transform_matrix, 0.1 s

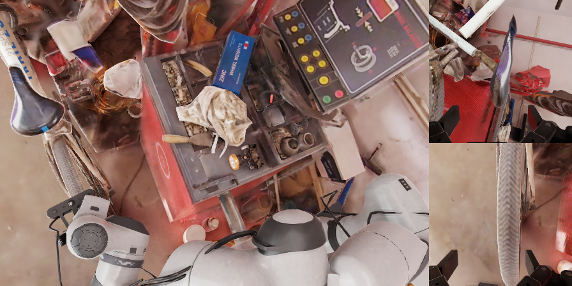R 384 265 -85, 27 11 -96, 10 -99 -8, 88. L 674 427 -15, 47 -87 -14, 25 -2 97, 88. Camera 209 153 929, 23 -35 -91, -45 -86 22
right matrix: 0.958 0.099 0.268 0.384 0.072 -0.992 0.106 0.265 0.277 -0.082 -0.957 -0.085; gripper: 0.088
left matrix: 0.844 0.255 0.471 0.674 0.491 -0.017 -0.871 0.427 -0.214 0.967 -0.140 -0.015; gripper: 0.088

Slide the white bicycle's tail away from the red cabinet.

right matrix: 0.961 0.087 0.263 0.384 0.069 -0.995 0.076 0.244 0.268 -0.055 -0.962 -0.088
left matrix: 0.845 0.254 0.470 0.674 0.489 -0.015 -0.872 0.426 -0.214 0.967 -0.137 -0.014
